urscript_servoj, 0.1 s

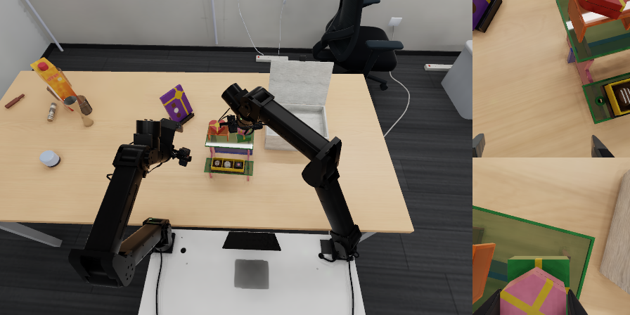R joints 49 129 134 -71 17 32, 388 39 161, 42 9 -90, 20 -98 -1, 42. L joints -3 53 54 -49 10 12, 263 259 192, 61 -20 -76, -32 -95 -1, 70. Camera -189 31 905, 51 3 -86, 4 -100 -2
servoj([0.8488, 2.2568, 2.3341, -1.2368, 0.2947, 0.5534]) # right
rq_move(134) # right
servoj([-0.0454, 0.9226, 0.9502, -0.8637, 0.1723, 0.2145]) # left
rq_move(51) # left

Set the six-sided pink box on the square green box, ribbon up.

servoj([0.8482, 2.2379, 2.2768, -1.1972, 0.2923, 0.5464]) # right
rq_move(150) # right
rq_move(48) # left
